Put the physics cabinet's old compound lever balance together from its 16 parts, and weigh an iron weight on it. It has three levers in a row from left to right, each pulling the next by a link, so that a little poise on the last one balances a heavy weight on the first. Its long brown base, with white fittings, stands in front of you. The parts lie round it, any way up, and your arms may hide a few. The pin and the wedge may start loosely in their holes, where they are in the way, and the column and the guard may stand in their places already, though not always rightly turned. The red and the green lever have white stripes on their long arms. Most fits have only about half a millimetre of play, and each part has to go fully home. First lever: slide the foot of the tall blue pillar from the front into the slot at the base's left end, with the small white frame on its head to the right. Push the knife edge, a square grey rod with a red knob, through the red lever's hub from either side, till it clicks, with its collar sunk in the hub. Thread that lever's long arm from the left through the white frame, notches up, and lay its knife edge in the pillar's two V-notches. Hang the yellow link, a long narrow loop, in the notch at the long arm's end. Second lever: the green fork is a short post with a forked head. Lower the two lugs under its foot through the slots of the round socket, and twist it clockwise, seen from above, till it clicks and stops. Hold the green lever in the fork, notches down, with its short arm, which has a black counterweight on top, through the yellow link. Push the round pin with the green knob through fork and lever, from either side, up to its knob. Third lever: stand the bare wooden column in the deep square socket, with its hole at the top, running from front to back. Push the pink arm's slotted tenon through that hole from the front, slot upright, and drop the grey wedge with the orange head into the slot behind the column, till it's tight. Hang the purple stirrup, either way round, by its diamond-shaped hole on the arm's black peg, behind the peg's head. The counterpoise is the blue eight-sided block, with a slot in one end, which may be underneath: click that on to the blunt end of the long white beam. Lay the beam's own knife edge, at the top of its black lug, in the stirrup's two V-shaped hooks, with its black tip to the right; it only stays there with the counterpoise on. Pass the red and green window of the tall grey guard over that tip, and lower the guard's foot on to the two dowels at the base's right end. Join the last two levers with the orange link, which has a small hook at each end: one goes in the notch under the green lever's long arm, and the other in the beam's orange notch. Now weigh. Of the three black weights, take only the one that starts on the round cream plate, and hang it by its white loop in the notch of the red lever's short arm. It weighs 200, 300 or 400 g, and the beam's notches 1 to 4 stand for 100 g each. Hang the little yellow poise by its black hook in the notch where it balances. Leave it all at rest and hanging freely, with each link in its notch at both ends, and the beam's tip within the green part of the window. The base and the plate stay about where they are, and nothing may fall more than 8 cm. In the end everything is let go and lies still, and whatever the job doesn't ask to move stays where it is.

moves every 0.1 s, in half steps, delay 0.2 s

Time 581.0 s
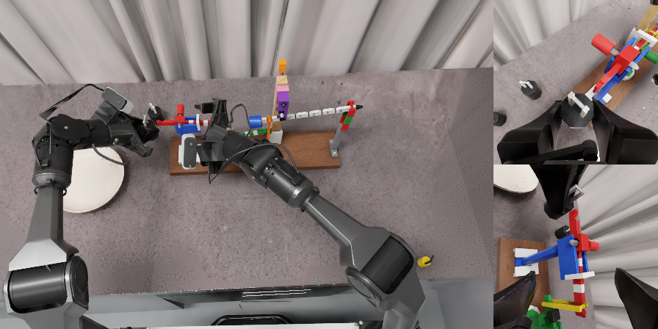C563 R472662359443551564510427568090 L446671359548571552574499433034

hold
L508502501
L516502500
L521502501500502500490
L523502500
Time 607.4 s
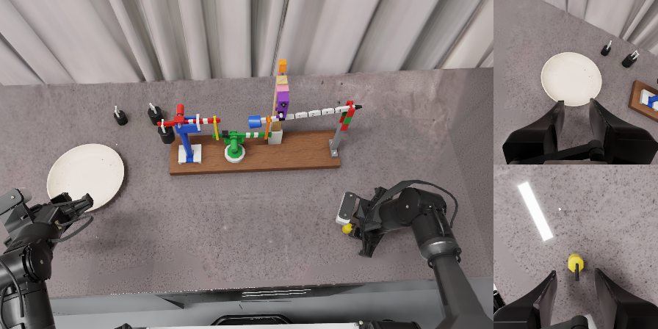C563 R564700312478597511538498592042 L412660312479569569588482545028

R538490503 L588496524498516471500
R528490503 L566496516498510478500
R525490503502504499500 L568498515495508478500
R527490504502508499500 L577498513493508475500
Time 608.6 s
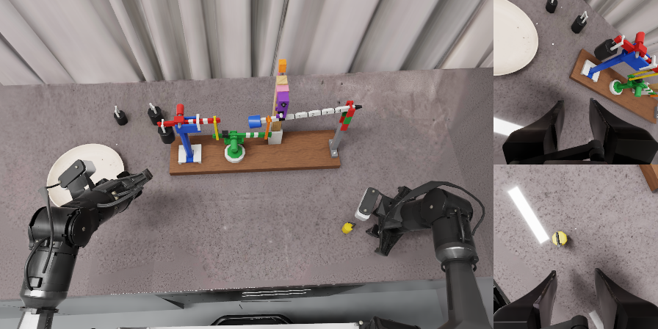C563 R574697312480597517550495587042 L446663323515577562581454537028

R518472516512530496500 L588506504479496476500
R518468519515532496500 L591510505476492476500
R516468520516532498500 L588512504474490477500
R515466522516532498500 L585510501474490477500
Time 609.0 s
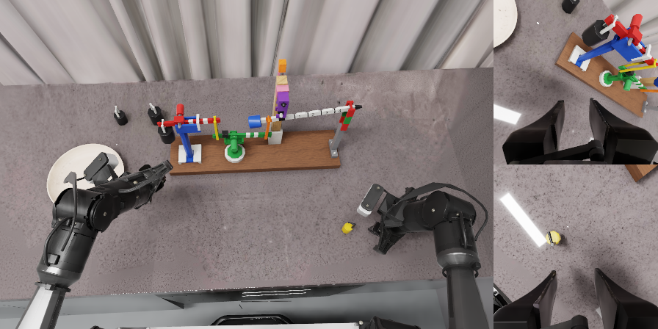C563 R576695313483596521561493579042 L458665326523581555575450543028

R515466522516532498500 L584512500475490479500
R515464522519532498500 L586512496474490480500
R516462523519530498500 L585512494474490480500
R514462524520530499500 L584512490471490480500
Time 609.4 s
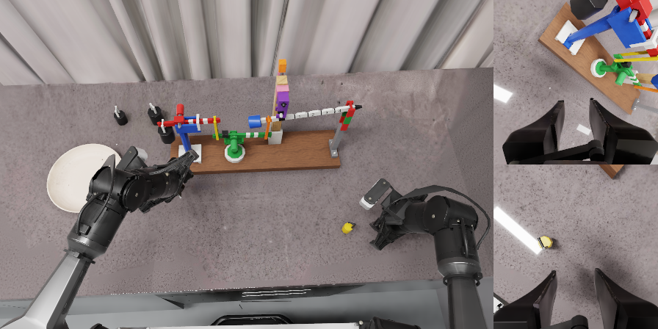C563 R577691314487595528573490567042 L472669330529584545567449554028

R514462524520528499500 L584512484471490480500
R516460526521528501500 L586512483471490480500
R516466523517520499500 L558500480480494485500
R513468523517516499500 L557498475480494485500
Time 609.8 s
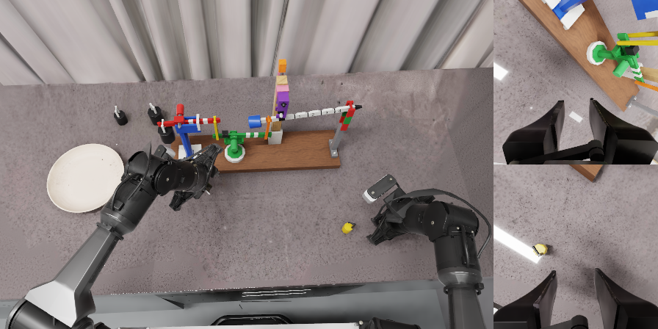C563 R578688315491594534583488555042 L485675332534587535558451565028

R513468523518514496500 L566498473478494485500
R513466523519516498500 L582500471475494481500
R515470522518514496500 L560494470480496485500
R513474523515508496500 L559492466480496485500
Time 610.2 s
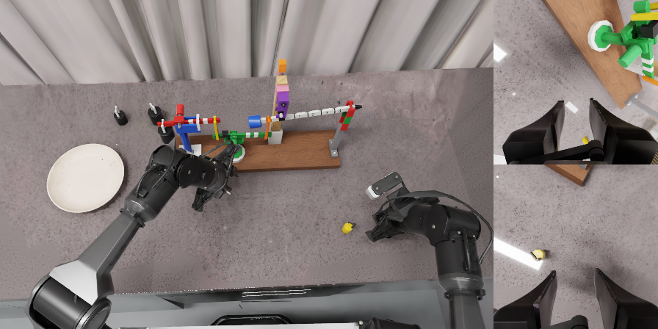C563 R579685315492592538588488546042 L496680333539588527551455573028

R512478521513504494500 L567488465478496482500
R512480521512502493500 L583492463474496480500
R512480521512502493500 L561484464479498483500
R512480521512502496500 L563482460479498483500
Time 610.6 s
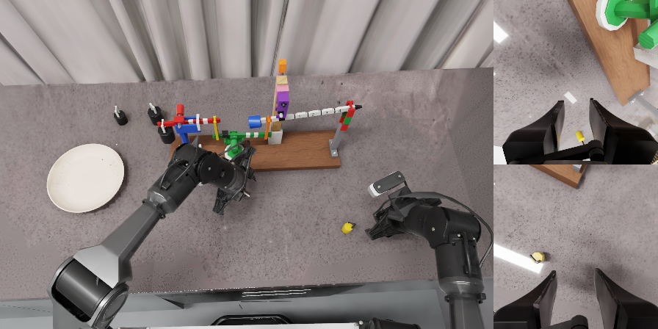C563 R579685316493592540590488543042 L506685332543588518546461580028

R511482517509500495500 L568478457477498480500
R509488511506500498500 L582480453473498476500
R505494506 L561472454479500481500
R504498502 L561468452479500481500
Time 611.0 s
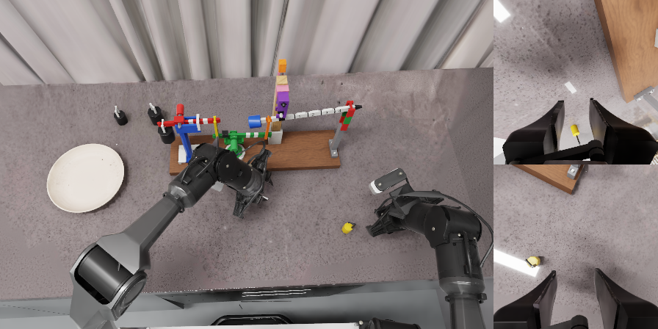C563 R580682318495590543590485542042 L517690331548587510541468586028

R501500502 L569464448475500479500
L582466443472500474500
L587464436469502474500
L588460430468502472500
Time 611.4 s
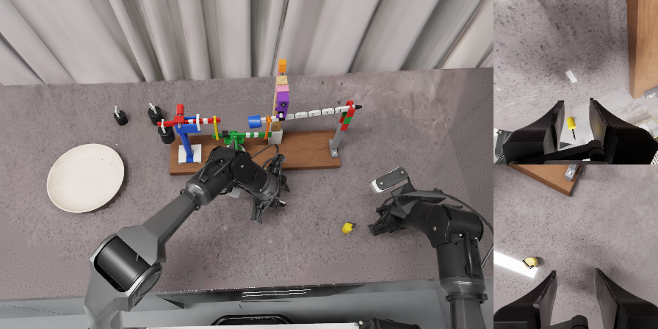C563 R580682318496590544590484541042 L527695328555584502536475590028

L583454431468504472500
L579446432470504472500
L573440434472504474500
L566434438476504476500
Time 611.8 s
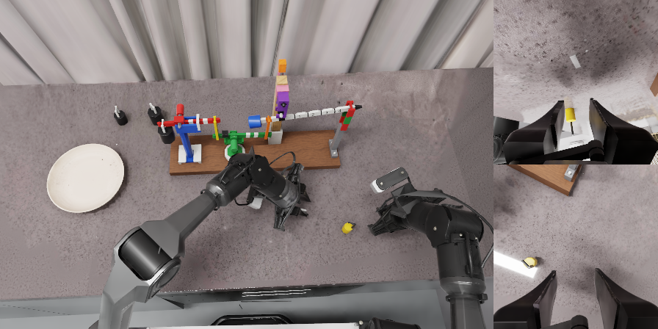C563 R580682318496590544590484541042 L540700323562578491532485594028

L558428444481504479500
L547424450486506483500
L540422453489506486500
L526420456492508486500
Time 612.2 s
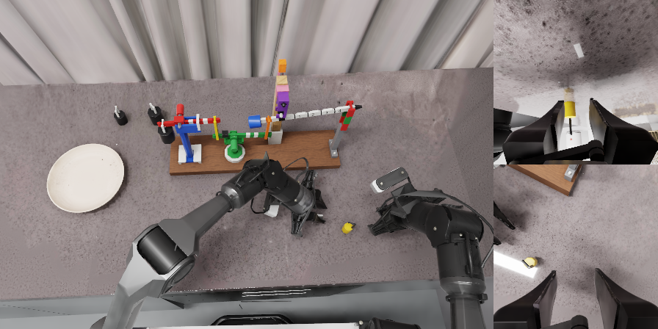C563 R580682318496590544590484541042 L550702320567573485530492595028

L521420455492508486500
L518420455493508488500
L521418455493508488500
L521418455493508488500
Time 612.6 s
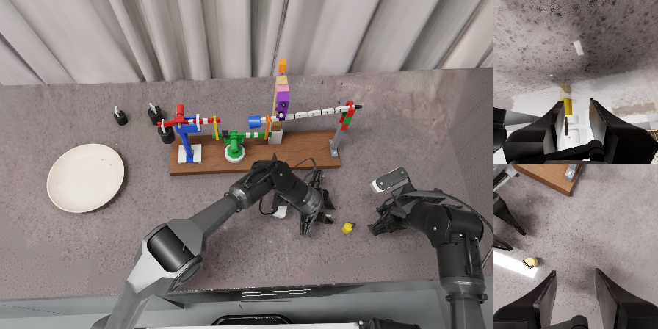C563 R580682318496590544590484541042 L554703320568571485529492596028

L521418455494510489500
L514418456494510489500
L505420455493510491500
L500420454494510492500
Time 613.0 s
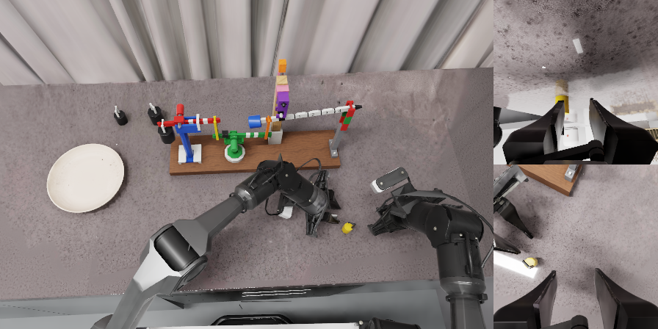C563 R580682318496590544590484541042 L558703320569570485528493596028

L498418456495510491500
L498416456495510491500
L498418456495510491500
L499422460497508490500
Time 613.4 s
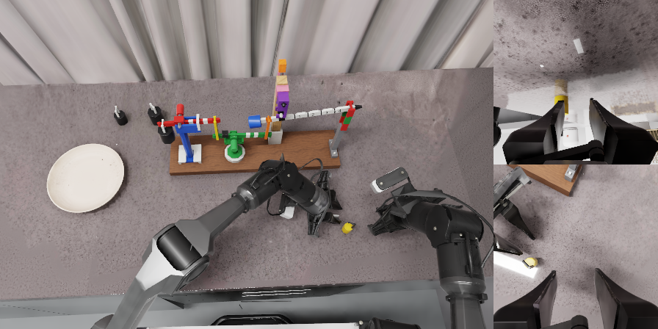C563 R580682318496590544590484541042 L558703320569571485528494596028

L500434472498506491500
L500458484499502493500
L498486494
hold
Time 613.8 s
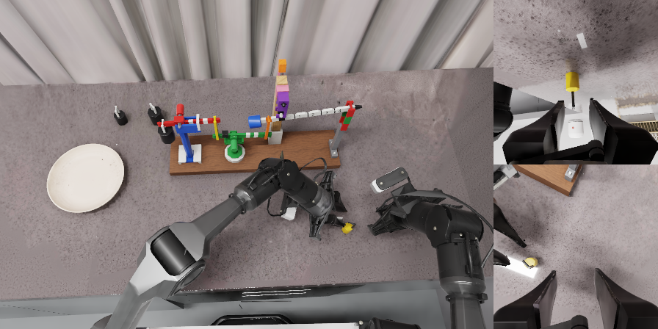C563 R580682318496590544590484541042 L559694315571568481531493595028

L498508501
L500508503
L500506503
L500504503
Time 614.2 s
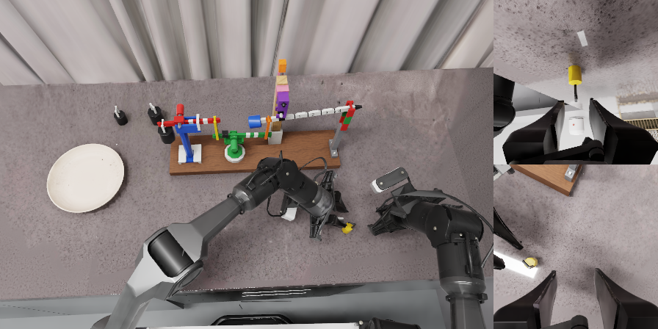C563 R580682318496590544590484541042 L559692315571567481531494595028

L500504503
hold
hold
hold
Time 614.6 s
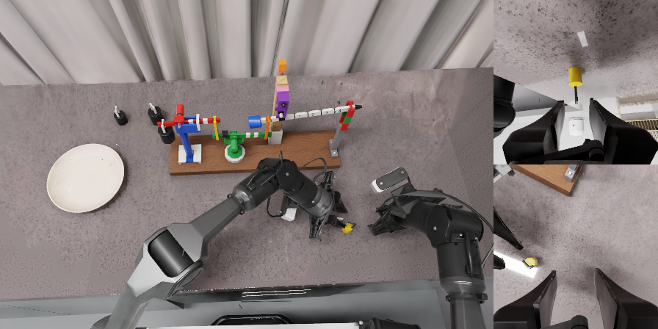C563 R580682318496590544590484541042 L558693315571567481531494595028

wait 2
L513510497498502504500
L521520494497502505500
L525526490495504507500
L518526488496504508500
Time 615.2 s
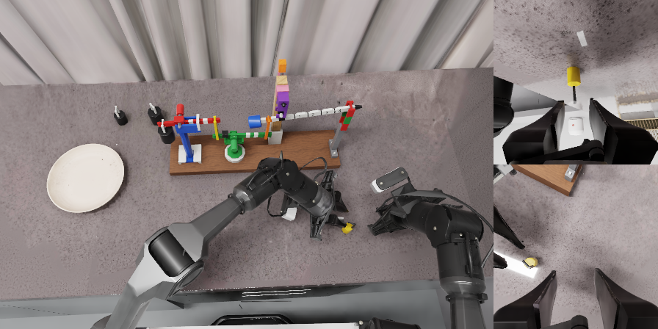C563 R580682318496590544590484541042 L559693315572567481531494595028

L514524489496504508500
L513518490498502507500
L513516490498502507500
L513518490499502506500
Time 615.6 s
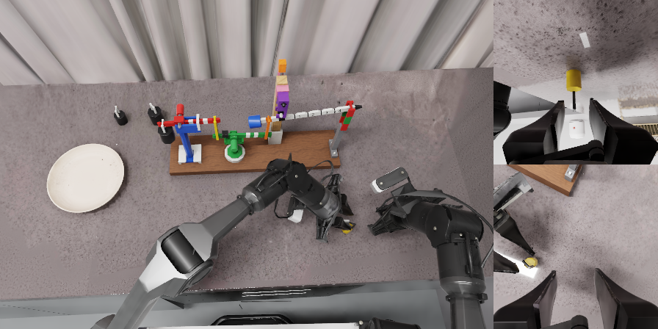C563 R580682318496590544590484541042 L563696314570568479532496595028

L511518491499504506500
L511516491499504506500
L509514493498502507500
L505510493
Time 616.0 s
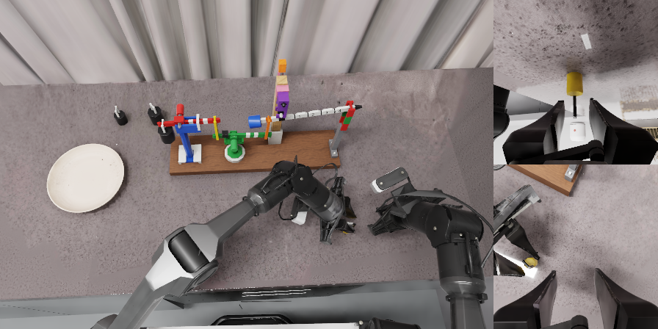C563 R580682318496590544590484541042 L565699313569569478533498594028

L501506494
L499502496
hold
hold
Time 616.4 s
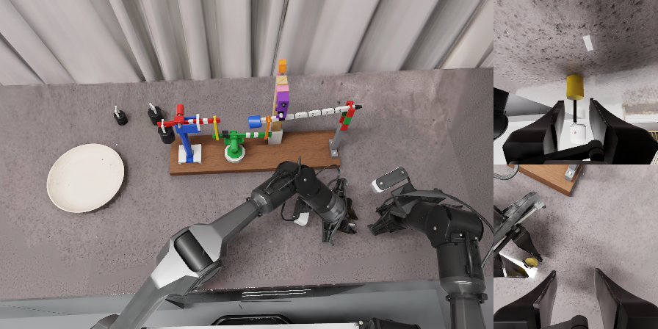C563 R580682318496590544590484541042 L566700313568570477533499594028

hold
hold
hold
hold
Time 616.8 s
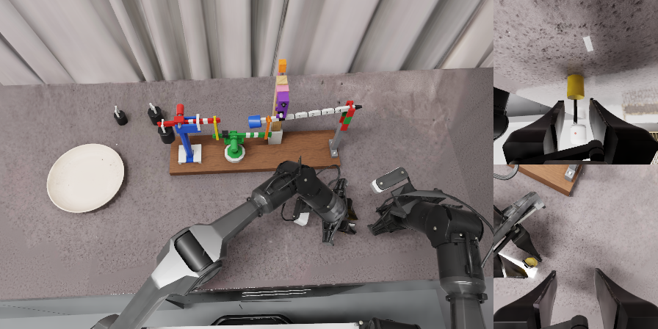C563 R580682318496590544590484541042 L566700313567571477534499594028

hold
L500500500502500499471
L500500500500500497471
L500500500499500498485
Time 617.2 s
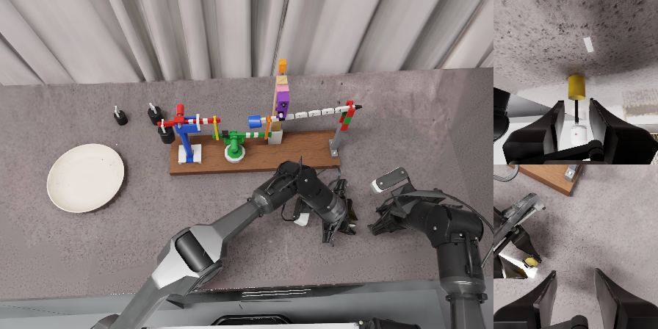C563 R580682318496590544590484541042 L566700312567571477534499594022

hold
hold
hold
hold
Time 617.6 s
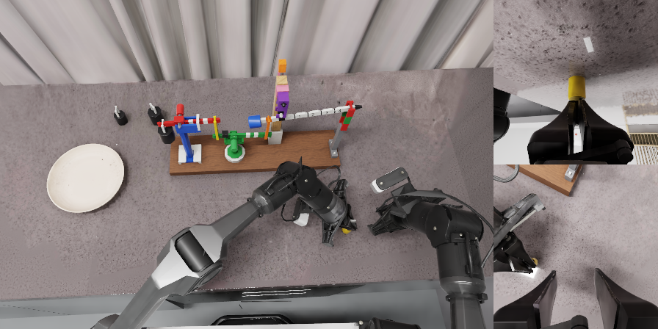C563 R580682318496590544590484541042 L566700312567571477534499594003

hold
L500484503502500496497
L500468503505500493497
L500456503507500489497
L500444503507498487497
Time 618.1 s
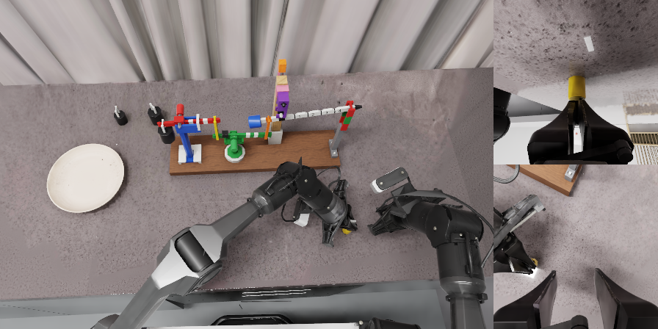C563 R580682318496590544590484541042 L566700312567570476534499594003

L501454504506498488497
L499470506504498492497
L501484507
L499490508
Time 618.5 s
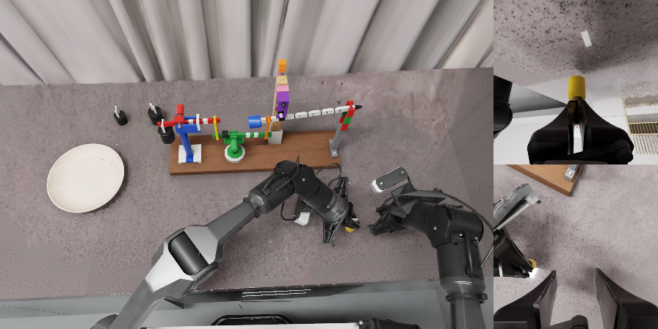C563 R580682318496590544590484541042 L566694312570568478534495594003

L501490507
L501490507
L499490506
L501492504
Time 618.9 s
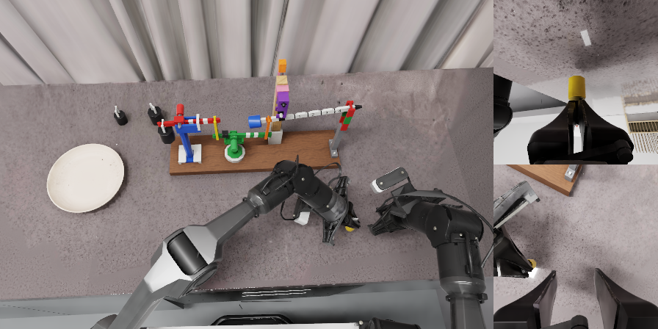C563 R580682318496590544590484541042 L566694312570567478534495594003

L501492502
L500496500
L500496500
hold
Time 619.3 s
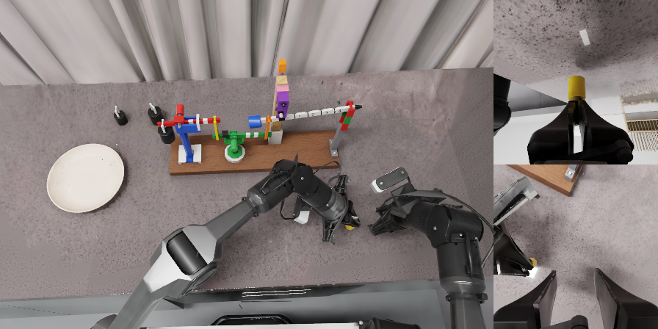C563 R580682318496590544590484541042 L566693312571567479533494594003

hold
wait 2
R489496499503494500500 L490482503502502496497
R479492499503486500500 L477464506504502492497
R466486496506476501500 L461446508510504487497
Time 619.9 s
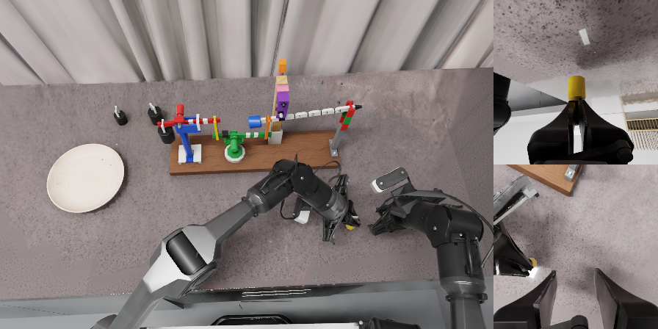C563 R580682318495590544590484542042 L566693312571567479534494594004

R457482494508470501500 L451436509512504483497
R457480491508470504500 L455440508512504483497
R454478488508470504500 L453444504512502483497
R452478487508468504500 L447446501512502483497
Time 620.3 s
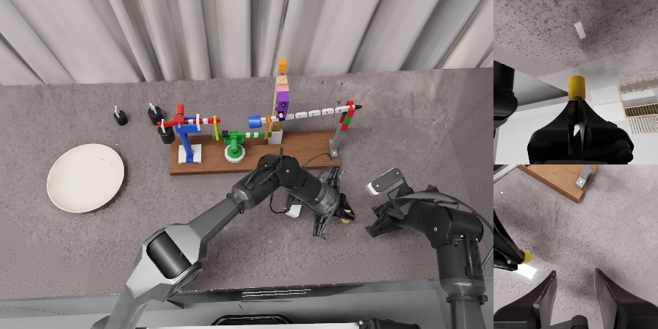C563 R576681319490588546585483550042 L560683314576562481535486593004

R452478484510470503500 L446450499513500484497
R449476484510468503500 L442452498515500483497
R448476483511468504500 L438454496515498483497
R451476483511468504500 L438460493515500483497
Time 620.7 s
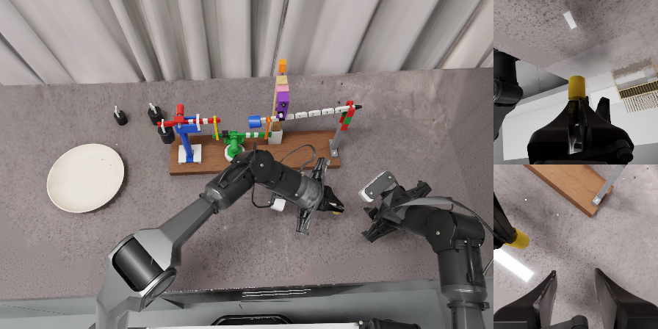C563 R570677318482585549577481561042 L551671314582555486533475591004

R448474483511466504500 L434466491516498485497
R447472481512466506500 L433472489518496484497
R448474480512468506500 L437480488516496488497
R443468476515464506500 L443488489514496489497
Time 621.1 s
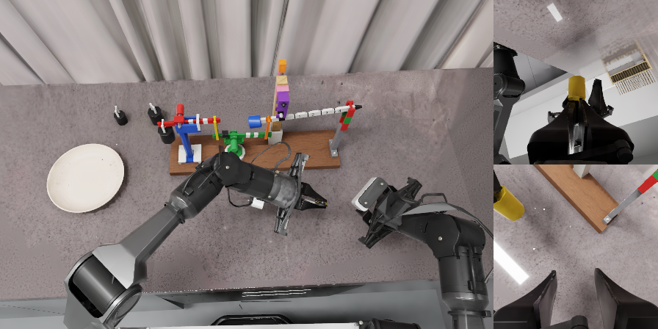C563 R564674317474582551566477572042 L539661313588547493528461588004

R436464474517460505500 L447496488513496490497
R432460472519456505500 L468508492506498495497
R431458471521456507500 L489518499
R431456468523456507500 L502526503
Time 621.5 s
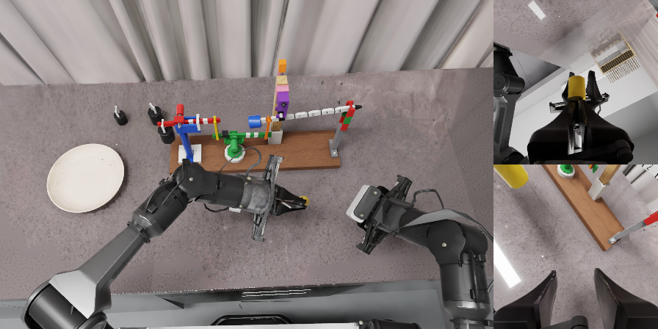C563 R557669315464577552552470580042 L528653310592540501521449583004

R431454465525456509500 L507532505492502503497
R433458467522460508500 L509532505492502503497
R435464470516466508500 L509530505492502503497
R442470475512474508500 L508528504492502503497
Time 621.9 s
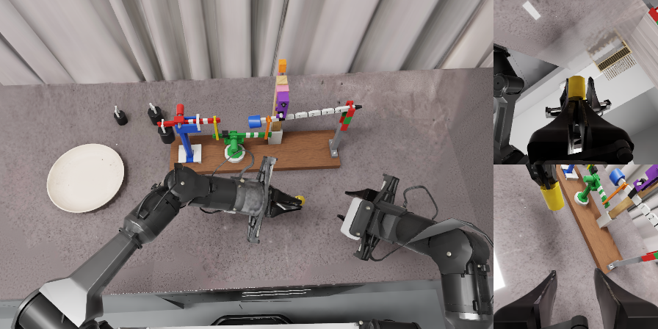C563 R548663312453570553535459585042 L527652309592539503520446582004

R458478482507484509500 L505524503492502503497
R463482489505492509500 L504516502
R465484492502494509500 L502506499
R467488493502496509500
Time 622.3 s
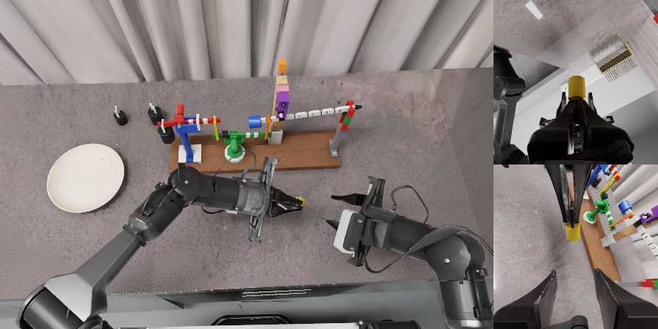C563 R541660309446567551523454586042 L527656310592540502521449583004

R471490495501498507500
R473490498501500507500
R475492497499500506500
R476492499499500506500
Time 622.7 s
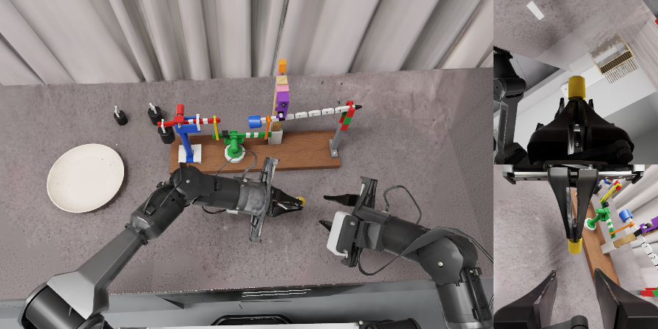C563 R537659308444565551522453585042 L528656310592540502521450584004

R482492499499502506500
R487492500499502506500
R491494502499502506500
R493494501
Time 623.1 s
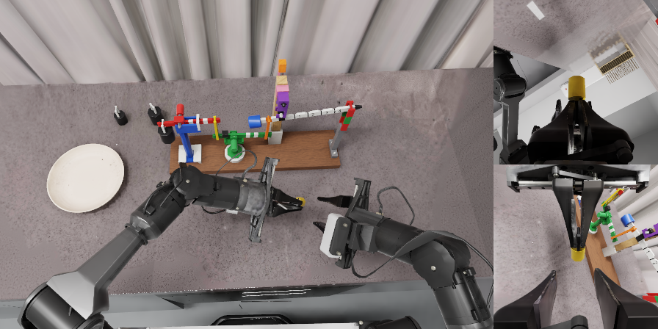C563 R534659308443565550522453586042 L528656310592540501521450584004

R493494501
R493494501
R494494502
R496496501
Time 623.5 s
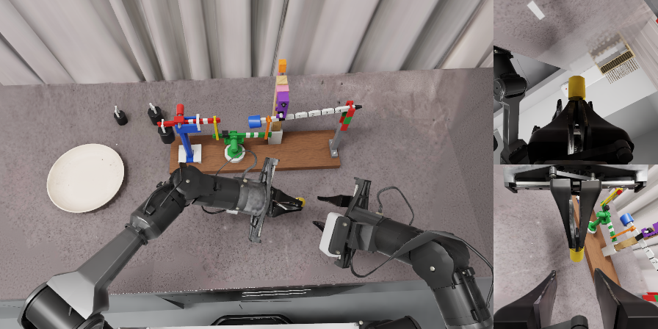C563 R534658308444565551523453585042 L528656310592540501521450584004

R496498501
R497498500
hold
hold
